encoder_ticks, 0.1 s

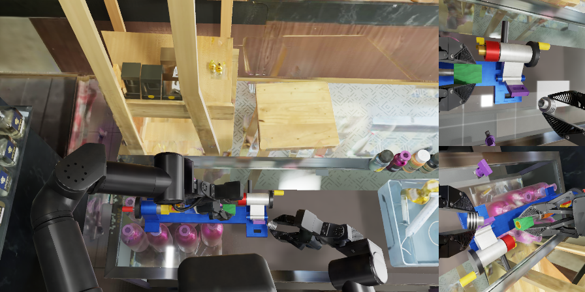R joints 26 -30 -7 -130 15 27 70, 299 -182 115, 25 62 -74, 94 -34 3, 27. L joints 84 155 54 -106 73 28 -5, 358 -32 87, 1 -45 -89, -100 -1 0, 30. Camera 52 12 1342, 39 -1 -92, 2 -100 2
2348,1708,1974,565,2223,2359,2839,27,3007,3810,2660,846,2882,2369,1989,30

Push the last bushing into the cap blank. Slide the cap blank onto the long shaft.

2348,1708,1974,565,2223,2359,2839,0,2996,3776,2644,826,2864,2359,1980,0
